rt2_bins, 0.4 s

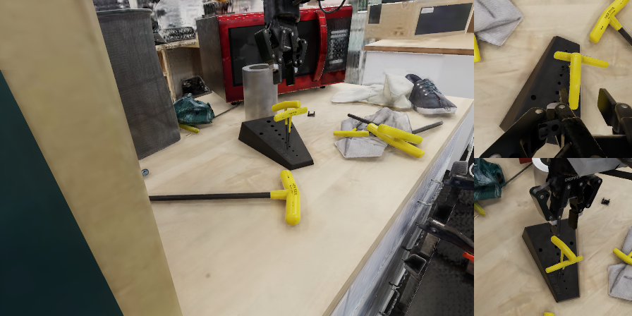R 537 117 160, -29 31 -91, 17 95 26, 36. Camera 207 577 293, 64 -59 -50, -71 -70 -8

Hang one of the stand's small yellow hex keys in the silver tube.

0 122 134 110 128 128 128 149
